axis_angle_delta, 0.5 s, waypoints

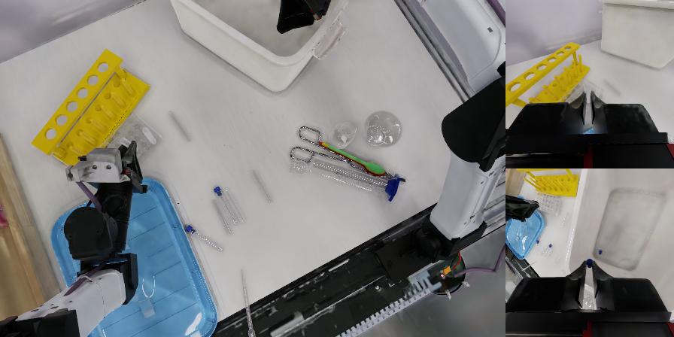R 464 -216 196, 35 61 -71, 64 -71 -29, 11. L 426 125 85, 87 -49 -9, -49 -87 -1, 10. Camera 156 9 757, 18 -10 -98, -47 -88 1

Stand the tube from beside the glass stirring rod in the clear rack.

right position: -1.7 2.0 2.5; rotation: -0.47 0.59 -0.66 4.5; gripper: 3.5
left position: -0.1 0.1 -0.5; rotation: 0.29 0.96 0.00 1.0; gripper: 0.0
